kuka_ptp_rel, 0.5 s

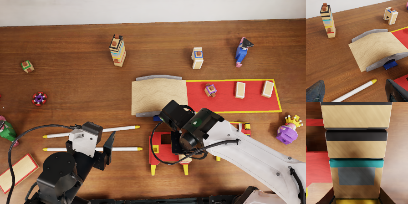R joints 43 87 55 -58 1 43, 185 -79 89, 1 0 -100, -1 -100 0, 31. L joints -23 18 24 -31 -1 0, 214 164 208, 83 -33 -44, -38 -93 -1, 65. Camera 66 30 793, 36 -1 -93, -3 -100 0

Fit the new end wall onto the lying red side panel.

R: PTP_REL {A1 0.09, A2 -0.32, A3 -1.31, A4 0.73, A5 -0.19, A6 0.87}
R: GRIP(0.0)
L: GRIP(66.5)
